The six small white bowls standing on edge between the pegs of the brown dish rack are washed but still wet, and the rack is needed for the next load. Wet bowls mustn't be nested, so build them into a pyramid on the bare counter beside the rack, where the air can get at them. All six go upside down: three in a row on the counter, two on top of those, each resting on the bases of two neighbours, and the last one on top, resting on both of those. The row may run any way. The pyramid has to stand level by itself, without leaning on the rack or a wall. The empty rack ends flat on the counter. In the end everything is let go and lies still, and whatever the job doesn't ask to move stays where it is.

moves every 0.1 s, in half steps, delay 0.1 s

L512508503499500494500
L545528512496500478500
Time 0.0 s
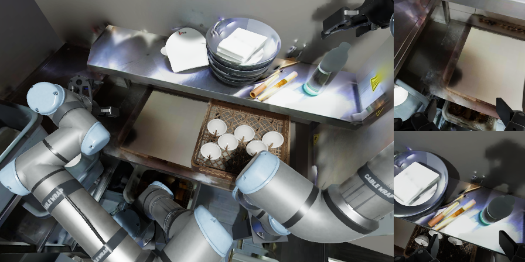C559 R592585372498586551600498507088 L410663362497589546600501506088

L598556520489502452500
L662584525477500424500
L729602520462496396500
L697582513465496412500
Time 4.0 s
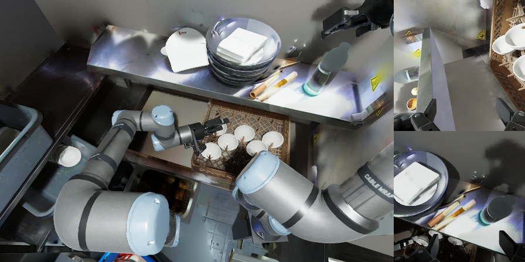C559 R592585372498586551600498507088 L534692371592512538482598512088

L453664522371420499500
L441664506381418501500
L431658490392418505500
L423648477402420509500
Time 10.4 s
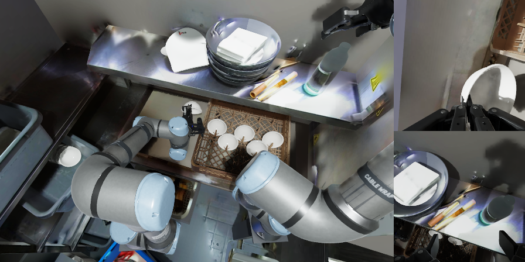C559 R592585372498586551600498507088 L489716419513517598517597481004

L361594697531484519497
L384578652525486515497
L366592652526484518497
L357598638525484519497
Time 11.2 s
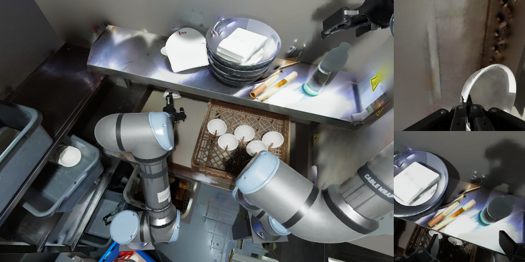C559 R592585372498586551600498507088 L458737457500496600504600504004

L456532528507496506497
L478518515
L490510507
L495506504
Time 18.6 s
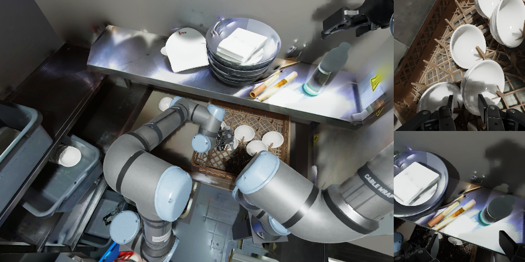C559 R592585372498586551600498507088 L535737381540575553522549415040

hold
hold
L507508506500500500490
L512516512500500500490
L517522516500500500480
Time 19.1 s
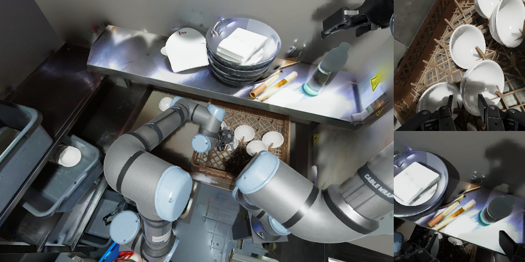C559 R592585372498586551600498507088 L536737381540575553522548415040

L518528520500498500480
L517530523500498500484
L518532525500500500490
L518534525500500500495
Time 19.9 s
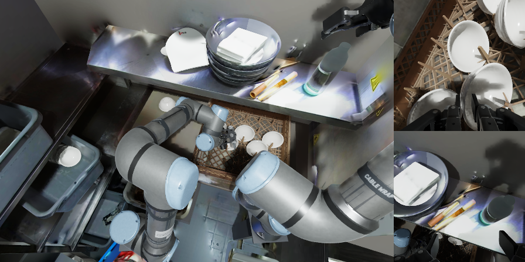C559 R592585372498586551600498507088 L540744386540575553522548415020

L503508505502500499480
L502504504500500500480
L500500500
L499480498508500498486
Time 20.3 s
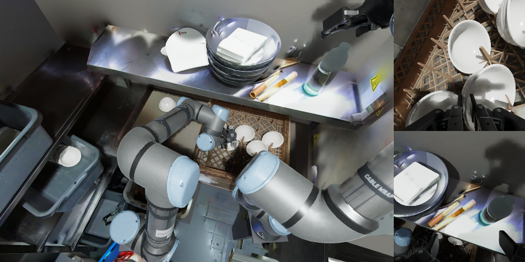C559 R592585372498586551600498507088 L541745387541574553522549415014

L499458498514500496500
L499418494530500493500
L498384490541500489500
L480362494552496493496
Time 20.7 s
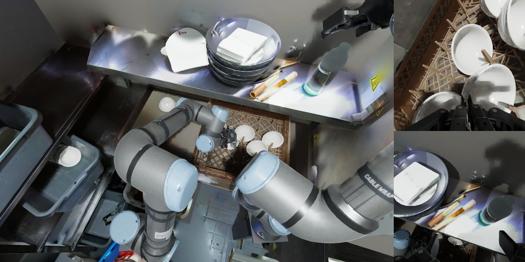C559 R592585372498586551600498507088 L541741387542571557523553418005

L463352497557492499496
L436352510558488510496
L416354520557482517496
L400358527556478524496
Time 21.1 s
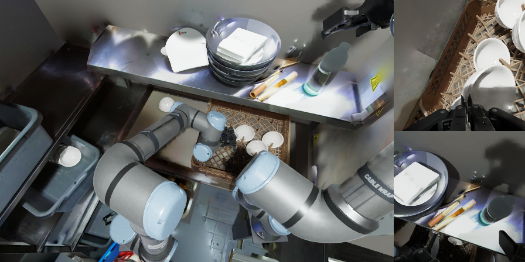C559 R592585372498586551600498507088 L537724387540556572525570433005

L390360530555476527496
L387362532556474529496
L385362532557474531496
L383364533557474531496
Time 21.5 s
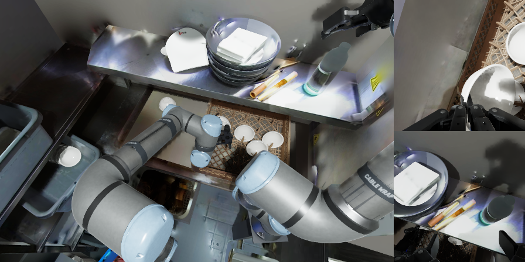C559 R592585372498586551600498507088 L525707391528541587522586453005

L381364534557474531496
L410396525542480524496
L437428517528486518496
L464458508516490510496
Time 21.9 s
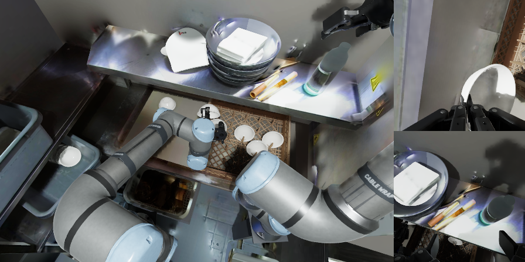C559 R592585372498586551600498507088 L512692395515523596514596475005

L479478503509494505496
L489490501
L494494501
L497496499
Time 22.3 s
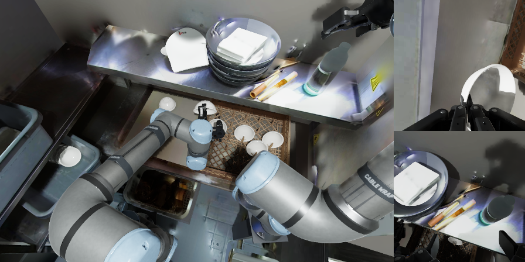C559 R592585372498586551600498507088 L508689396511518598512597480005

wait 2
L496504506
L488520526
L475544554504498500496
L454574586507498501496
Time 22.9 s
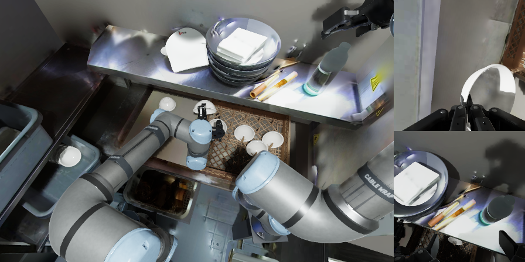C559 R592585372498586551600498507088 L508689397511518598512597481005

L432602614510496502496
L404626634512496503496
L377644642513494505496
L350656642516494506496
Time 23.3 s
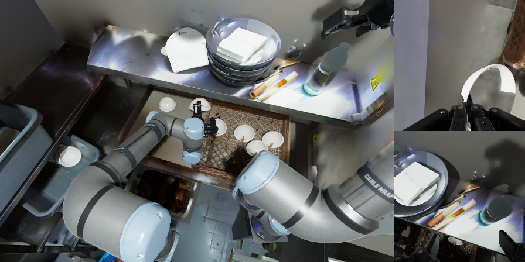C559 R592585372498586551600498507088 L501700409510514599512598485005

L377624605513494505496
L362626592514494507496
L351626577515494508496
L332632566517494512496
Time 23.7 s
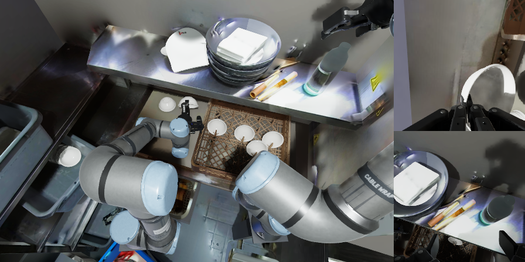C559 R592585372498586551600498507088 L485716424507508599510599491005

L324632553518492514496
L328622535518492514496
L345606518515492513496
L372586505512494512496
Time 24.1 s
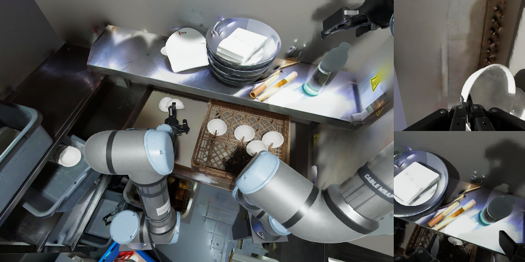C559 R592585372498586551600498507088 L464732432504501600505600499005

L405562501509496509496
L439540498505498506496
L465522497
L481512498
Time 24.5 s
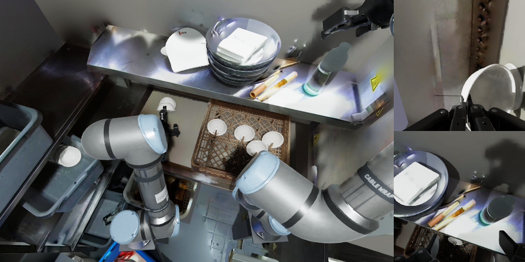C559 R592585372498586551600498507088 L452740432502497600501600503004

L492506497
L496504500
hold
hold
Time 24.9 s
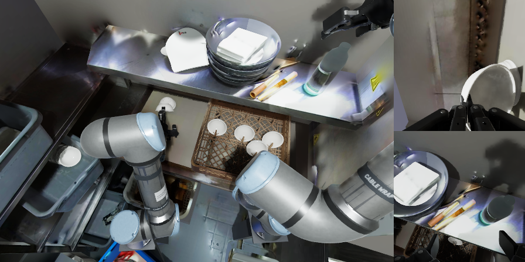C559 R592585372498586551600498507088 L450741432502497600500600503004

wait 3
L499510498
L499522498500504500496
L499526498
L501530497
L501524497
L502518499
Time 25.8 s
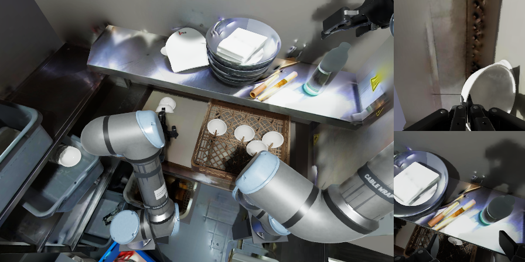C559 R592585372498586551600498507088 L450744432503497600500600503004

L501516497485500501515
L500516496470498501515
L500520491456498501529
L499524485447496501529
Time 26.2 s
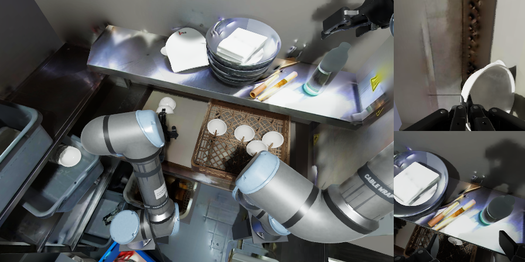C559 R592585372498586551600498507088 L450746432503501600500600499006

L500530482443496501539
L502528481441496501527
L501532479439496502533
L500536478439498502525
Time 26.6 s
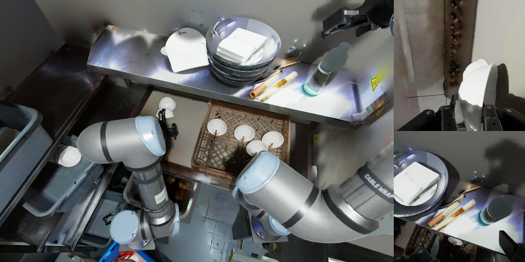C559 R592585372498586551600498507088 L450750430501525597500597475036

L500538478438498500529
L502540477438498500522
L502538472453498500517
L502538468469498499510
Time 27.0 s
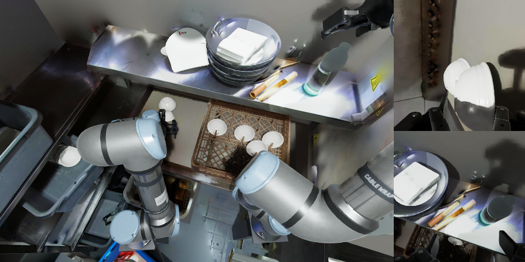C559 R592585372498586551600498507088 L450755428500548588500588452060

L502528471482498500506
L502522471491500500500
L501518469
L502516466
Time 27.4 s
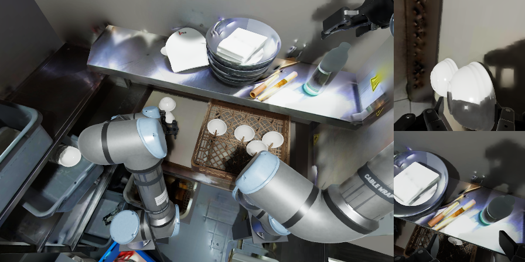C559 R592585372498586551600498507088 L450758425500557582500582443068

L499510465
L501506464
L500502462
L501500460
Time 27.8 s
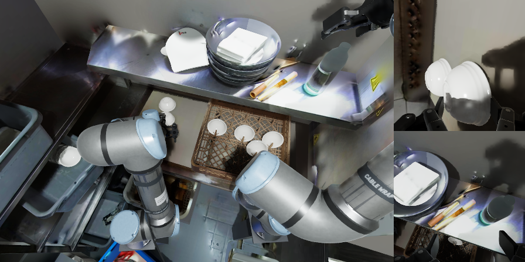C559 R592585372498586551600498507088 L450760421500558582500582442068

L501500460
L506464453500500500472
L513428447500500500472
L526394448500500500472
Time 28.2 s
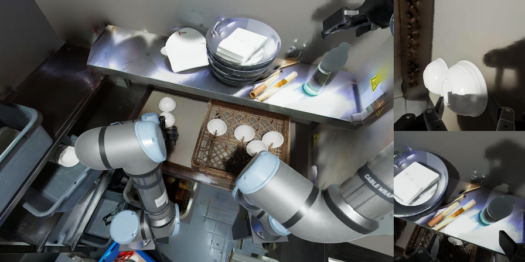C559 R592585372498586551600498507088 L450759416500557582500582443068

L537372452
L547360454500500500480
L553352457500500500494
L556348460
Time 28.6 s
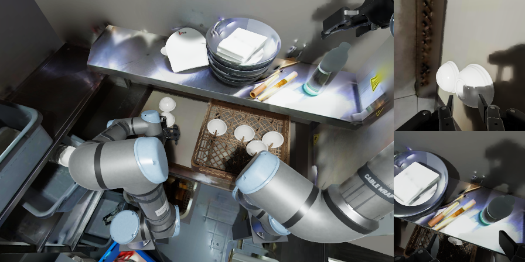C559 R592585372498586551600498507088 L454745410500558582500582442040

L557346462
L544384471
L530420479
L517454485
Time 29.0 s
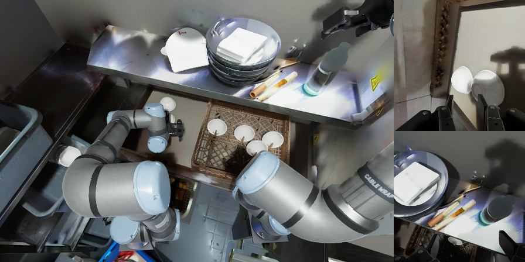C559 R592585372498586551600498507088 L460729406500557582500582443040

L509476491
L505488496
L503492496
L501496497
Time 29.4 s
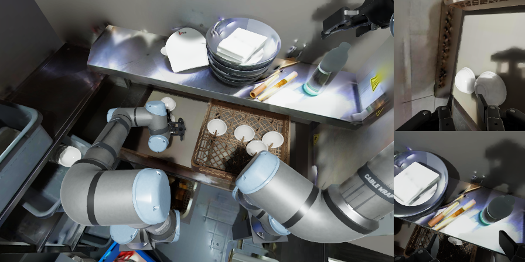C559 R592585372498586551600498507088 L462725405500557582500582443040

L501496497
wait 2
L509498500
L529500502499500494500
L562504504499500483500
L602510505498502472500
L645516502495502461500
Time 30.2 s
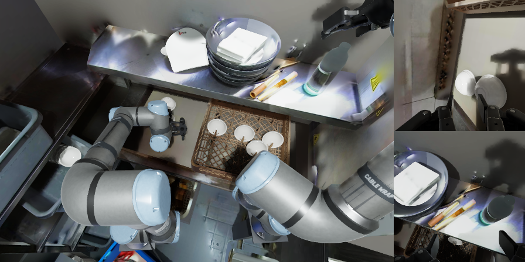C559 R592585372498586551600498507088 L465724405502557582502582443040

L686522496492504451500
L721528486488506442500
L752534471483506435500
L702528473485504450500
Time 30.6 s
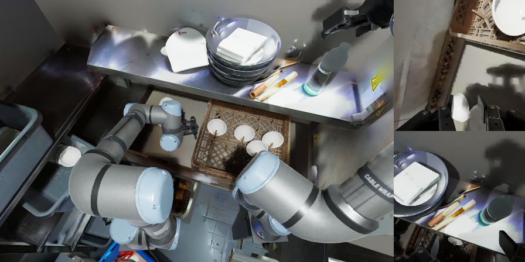C559 R592585372498586551600498507088 L486727405514558580517578440040

L717530457480504448500
L730534440476504445500
L755540417470504441500
L703534428475504452500
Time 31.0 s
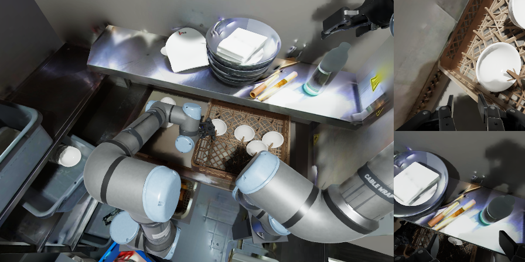C559 R592585372498586551600498507088 L513730401529559575533567434040

L710538411471504452500
L709540399470504455500
L715542383465504455500
L710544374463504455500
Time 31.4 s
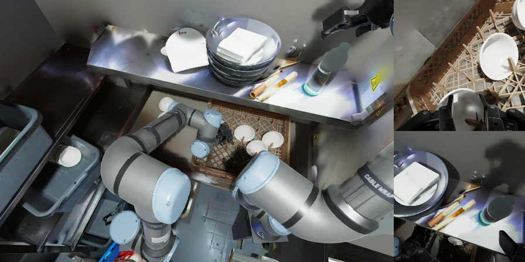C559 R592585372498586551600498507088 L539735390543560567544551426040

L689542375464504462500
L656536391469502468500
L615528415476502478500
L573518443484502485500
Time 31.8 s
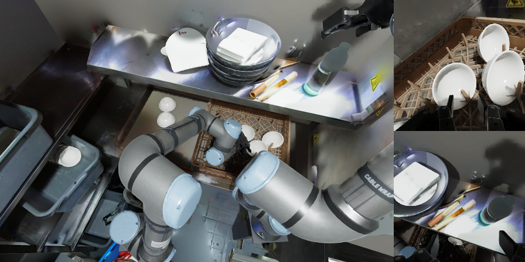C559 R592585372498586551600498507088 L562740376554561558550532420040

L542510467491502491500
L522506481496500495500
L511504490
L505502496
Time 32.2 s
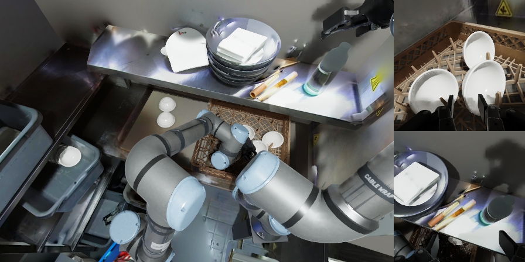C559 R592585372498586551600498507088 L569741371557561555551525418040

hold
hold
hold
L507508506500500500490
L513514514500500500490
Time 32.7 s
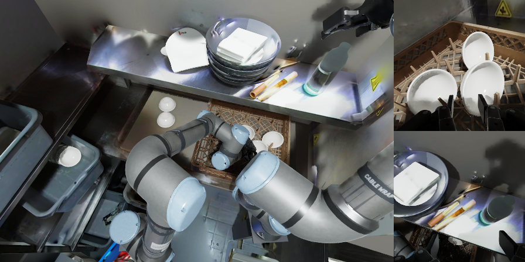C559 R592585372498586551600498507088 L569741371557561555551525418040

L519520517500500500480
L524524522500500500480
L525526524500500500484
L525526526500500500490
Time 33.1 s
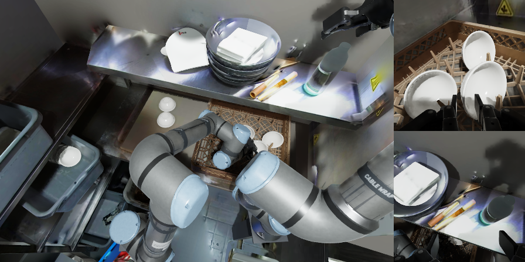C559 R592585372498586551600498507088 L571743372557561555551525418028

L525526526500500500495
L525528526
L520522519
L515516513
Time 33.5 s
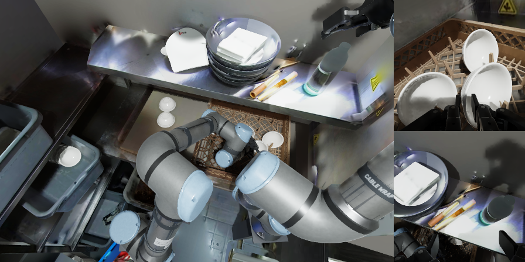C559 R592585372498586551600498507088 L574746376557561555551525418020

L511510508500500500480
L506506504500500500480
L504502503500500500480
hold
